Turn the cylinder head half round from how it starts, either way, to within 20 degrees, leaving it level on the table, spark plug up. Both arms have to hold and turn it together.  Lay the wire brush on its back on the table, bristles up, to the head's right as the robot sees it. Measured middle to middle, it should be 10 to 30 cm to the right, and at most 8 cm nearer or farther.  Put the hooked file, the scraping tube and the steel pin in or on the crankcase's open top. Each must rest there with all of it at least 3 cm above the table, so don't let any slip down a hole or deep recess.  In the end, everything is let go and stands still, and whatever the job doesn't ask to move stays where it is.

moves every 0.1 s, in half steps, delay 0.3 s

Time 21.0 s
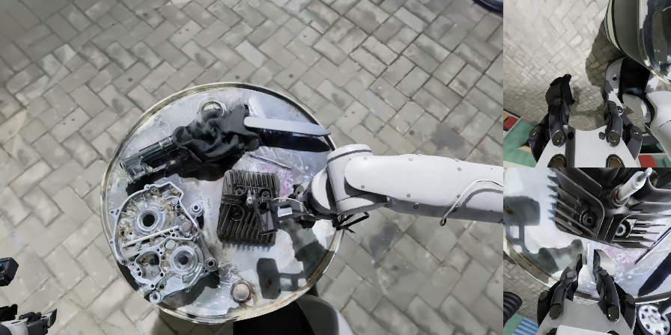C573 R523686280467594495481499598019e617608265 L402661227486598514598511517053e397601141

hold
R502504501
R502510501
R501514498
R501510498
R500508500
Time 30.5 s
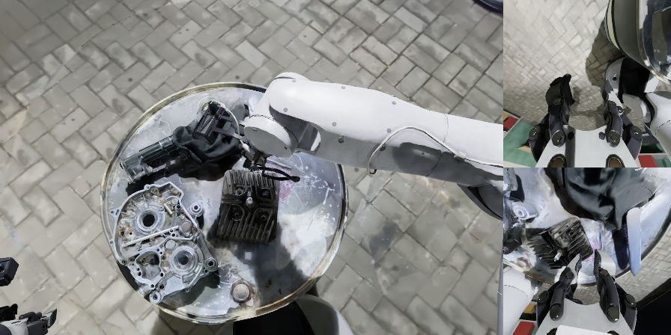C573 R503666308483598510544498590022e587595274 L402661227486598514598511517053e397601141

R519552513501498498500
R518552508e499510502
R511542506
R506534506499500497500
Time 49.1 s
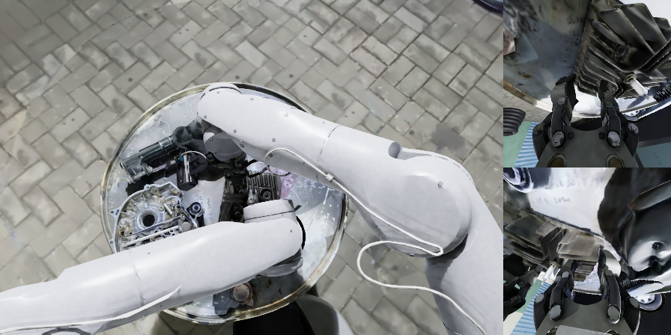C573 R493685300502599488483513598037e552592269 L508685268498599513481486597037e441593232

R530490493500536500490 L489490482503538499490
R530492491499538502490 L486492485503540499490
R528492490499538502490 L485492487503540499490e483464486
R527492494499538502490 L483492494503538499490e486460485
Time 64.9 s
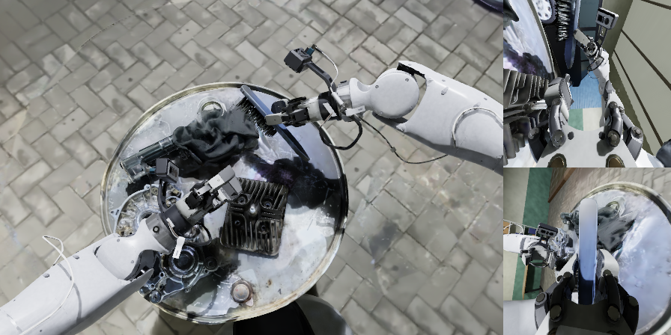C573 R509659327411545506540571557032e613602267 L493651293578492562490400498057e409601210

R489484488477522524490 L510502508
R489484488475520524490 L510500508
R487484489475520524490 L508500509
R489484490478520522490 L510500509
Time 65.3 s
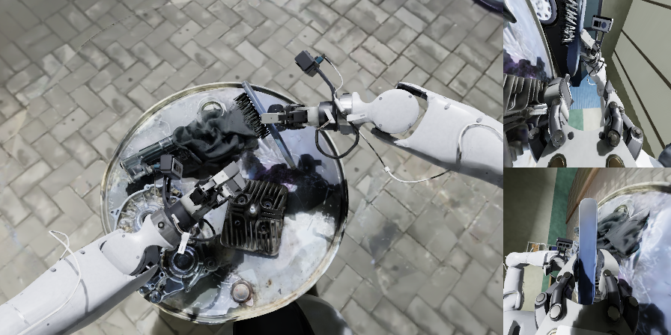C573 R507657325406532514535585540032e617606265 L495651294578491562490400498057e410601211

R489486488480518521490 L510502508
R490486491484516518490 L510500508
R492486491486514517490 L508500507
R494486494487512515490e509520490 L508500507
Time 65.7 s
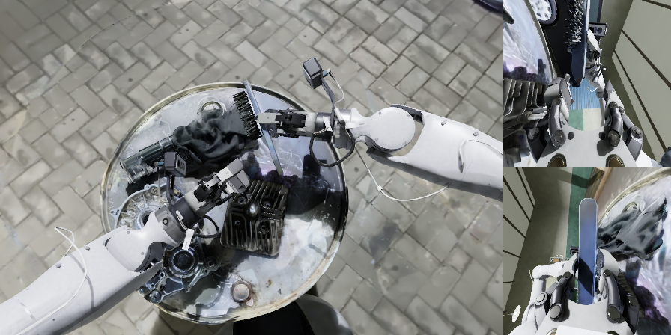C573 R504654323405519525524595518032e620609263 L497651296578491562490400498057e412602213

R494488494487512515490e509522492 L506502506
R493488496487512515490 L506500506
R496490494490508511490 L505500504e508492509
R497490497496504507490 Le506492506
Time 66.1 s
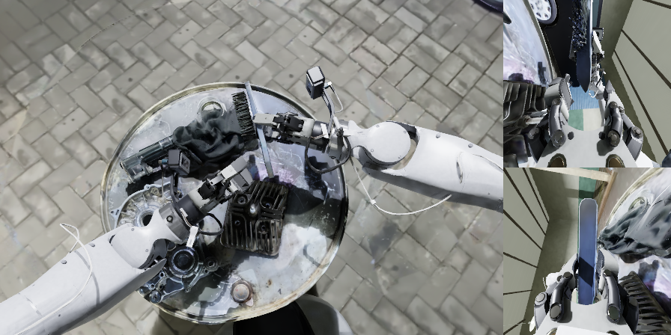C573 R502652322406513532516598507032e621611262 L499651297578491562490400498057e413602214

R500492500
R502492501
R501492503
R501492503
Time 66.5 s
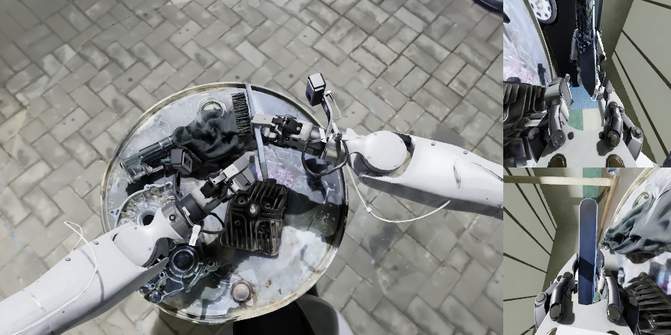C573 R501652321407509536510599500032e622613262 L499652298578491562490400499057e414602215

R500496500
hold
hold
hold
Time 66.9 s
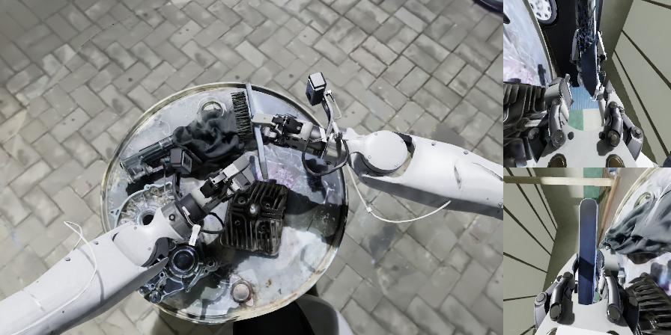C573 R501651321407509536510600501032e622613261 L499652298578491562490400498057e414602215

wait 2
L513498511
L525498521
L529496520
L522500516
L517500512
L515500511
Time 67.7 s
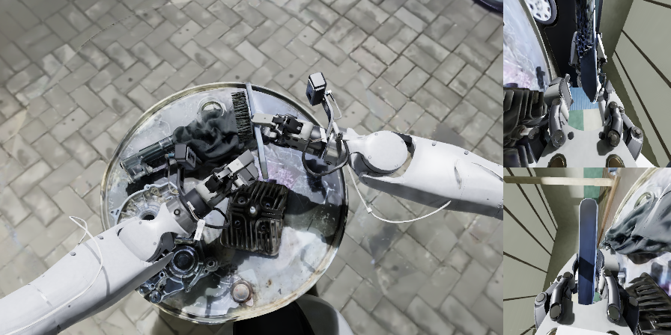C573 R501651321407509536510600501032e622613261 L503651301578491562491400498057e416602217

L514500509
L512500508498498499500
L510500508
L511500506
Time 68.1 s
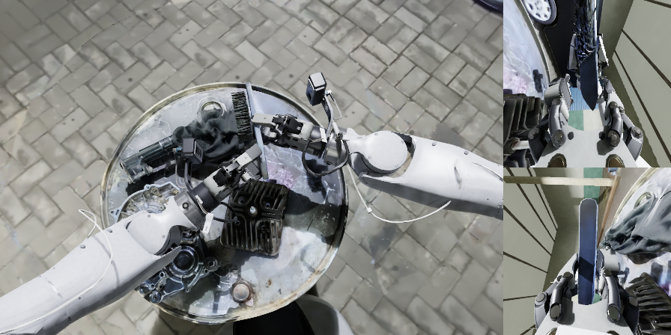C573 R501651321407509536510600501032e622613261 L506651303578491562491400498057e419603220

L509500505
L506502502498500499460e510494508
L502502501498500499460e508492507
L503500499500502500460
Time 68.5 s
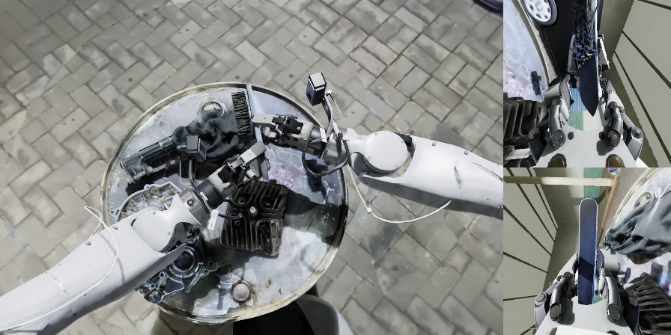C573 R501651321407509536510600501032e622613261 L507650305577492563491400498057e420603221

L503502499500502500466
L503502499500500500466
L501502498500500500466
hold
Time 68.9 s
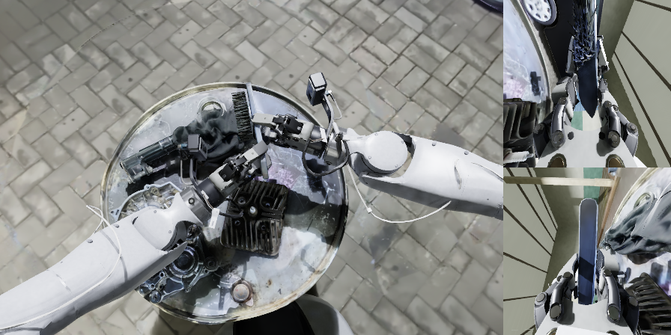C573 R502651321407509537510600501032e622613261 L508650305577492563490401499034e421602221

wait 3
R500500500500500500517
R499500502500500500516
R499500502500500500514
hold
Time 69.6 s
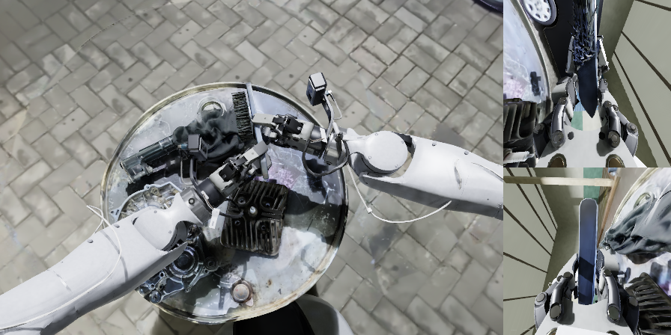C573 R502651321407509536510600501033e622613261 L508650305577491563490401499034e421602221

L501496503
hold
hold
R529498488
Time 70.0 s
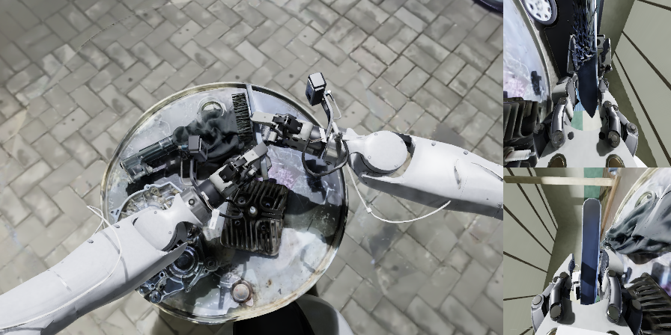C573 R501650321407508536509600501047e622613261 L508651305577492563490400499034e421602221

R557496479
R573496476
R547496486
R546496488 L506504494500502513490
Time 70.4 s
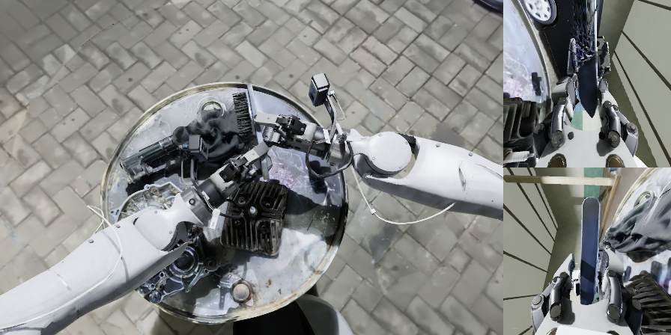C573 R505650320407509536510600501047e624613260 L508651305578492563490401499034e421602222

R559494481 L513506487499504523490
R568496486 L516502484501506523490
R559498498503500491508 L519504481501506530490
R554500509504498480508 L522508478499506535490
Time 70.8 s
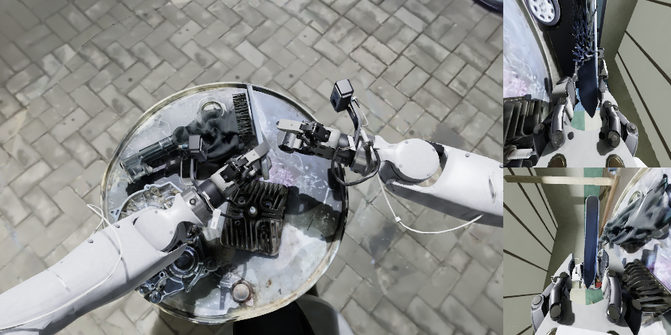C573 R515649316407509536510600501047e632612252 L508652304578497563496400500034e422600222

R536496518507500479505 L525502476501506536490
R520492523507500479500 L523504476500506538490
R511494518506498481506 L523506474500508538490
R510494520508498482506 L523504476501508536490
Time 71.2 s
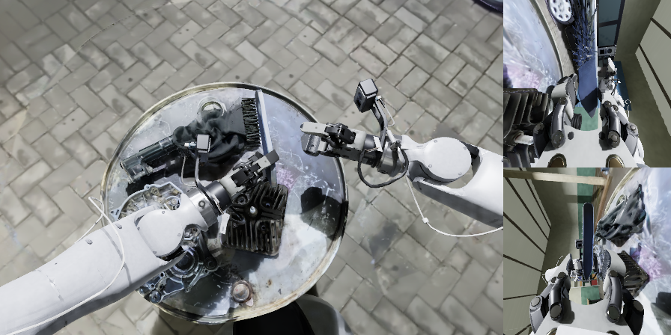C573 R527650316408518535521598503054e638610245 L513654301578517560522402500034e425587222

R510498520506498481500 L520508477500506538490
R510496520506498481500 L522508478500506538490
R508496520507498479500 L522510478500508538490
R508496520505498478500 L522512478500508538490
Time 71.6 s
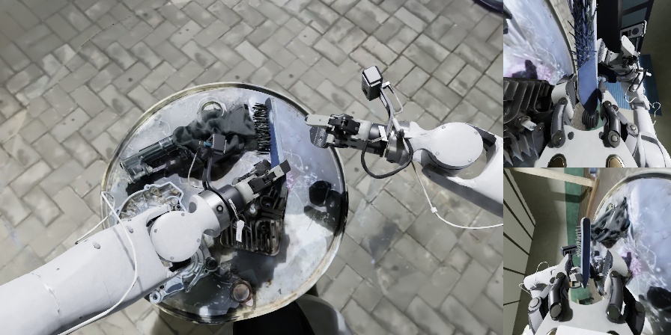C573 R530650320411531535535593507059e639608245 L517656296573539556548412500034e431575222

R507494517506498481500 L525516476500506538490
R507494517506498483500e493502508 L528520473501506536490
R509498518506496481500 L533530469499508535490e556480508
R508502520504496480500 L535540465498508537490e561490512
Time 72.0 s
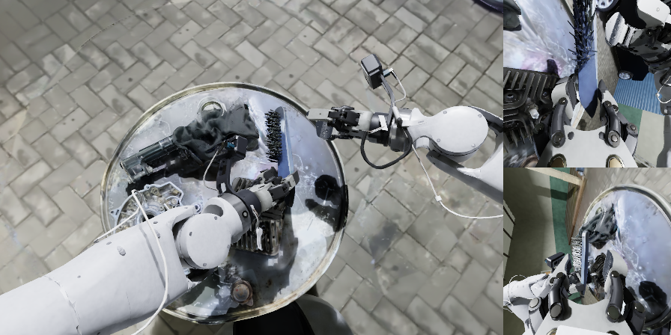C573 R532650323417543535549587511059e638607246 L520660292561559553571429498034e441566222

R509504518505498478500 L537548464499506535490
R508494520507498479500 L538552466501506536490
R507494517506498481500 L536554468501508536490
R506496519506498483500 L535554469499508535490
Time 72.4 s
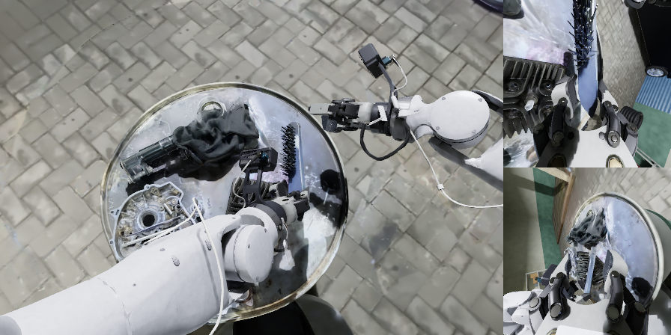C573 R534651327423554535561578515059e636606248 L526668285545574550587451496034e455563224

R507498517504496480500 L533554471498506537490e559540519
R508500520505496478500 L535554469500506538490e553552524
R508498520507498479500 L530554478499504516490
R509500518507498479500 L516554489
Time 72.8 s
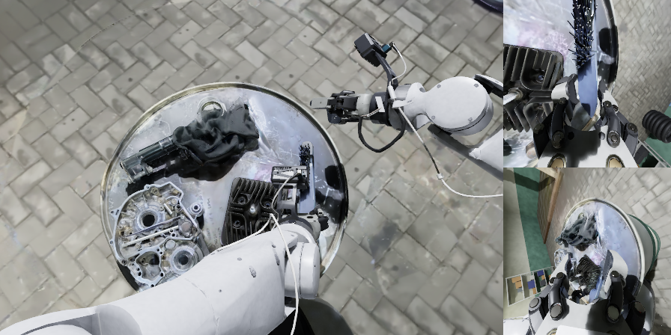C573 R536651330431563535571568518059e634604251 L532679279523584549597478492034e470566227

R507500517504498480500 L496540501e478550522
R507500517504498480500 L498526499e465548522
R507498517504496480500 L503512499499498497514
R509500518505496478500 L501504498498500499513
